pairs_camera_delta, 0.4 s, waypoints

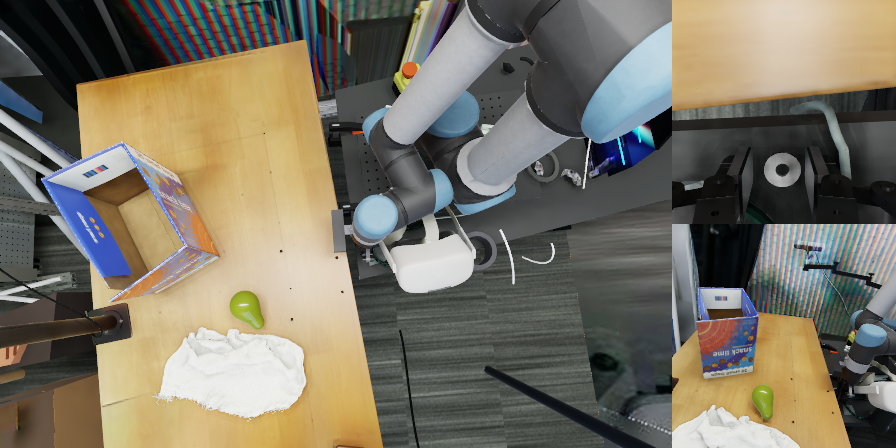R 69 37 970, -1 18 98, -7 -98 18, 29. Camera 899, 0 -17 -98

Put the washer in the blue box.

position x=+1 y=+0 z=+1 rotation rx=+0.2 ry=+0.2 rz=+0.0 grip=-13
